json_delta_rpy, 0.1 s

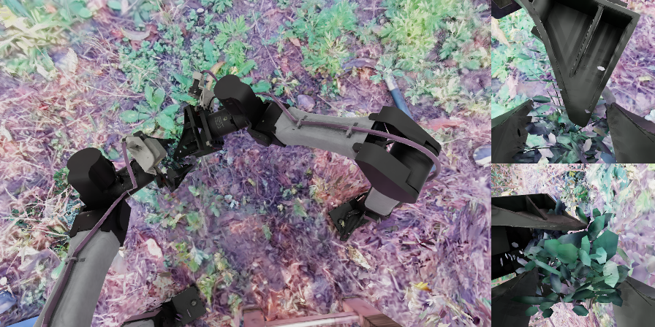R 332 62 323, 19 93 -31, 5 -32 -95, 68. L 336 70 324, 21 -93 -30, -97 -22 1, 74. Camera 145 -12 940, 16 -7 -99, -46 -89 -1

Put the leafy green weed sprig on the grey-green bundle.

{"right": {"position": {"x": -0.3, "y": 0.1, "z": -0.4}, "grip": 0.93}, "left": {"grip": 0.37}}
